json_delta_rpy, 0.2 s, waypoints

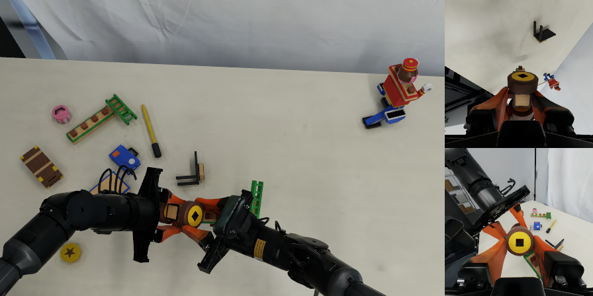R 236 20 218, 39 87 -31, 89 -44 -12, 51. L 244 57 200, 25 -61 -75, 92 -10 39, 42. Camera -17 -42 989, 46 2 -89, 4 -100 0

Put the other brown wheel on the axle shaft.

{"right": {"position": {"x": 1.4, "y": 2.1, "z": -7.4}, "rotation": {"roll": -0.9, "pitch": 0.5, "yaw": 0.4}, "grip": 0.10}, "left": {"position": {"x": -3.7, "y": -9.4, "z": 9.2}, "rotation": {"roll": -2.1, "pitch": 0.6, "yaw": -0.5}, "grip": 0.00}}
